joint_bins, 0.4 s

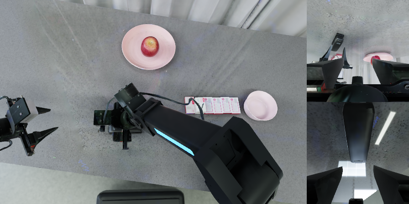R joints 41 124 72 -16 -23 -47, 289 101 60, -2 54 -84, -100 -4 0, 53. L joints 32 97 49 -43 51 93, 285 279 150, 39 -66 -64, 86 52 -1, 60. Camera 150 7 715, 33 -6 -94, 0 -100 6

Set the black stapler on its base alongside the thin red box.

129 148 128 149 128 131 147 128 128 128 128 128 128 181
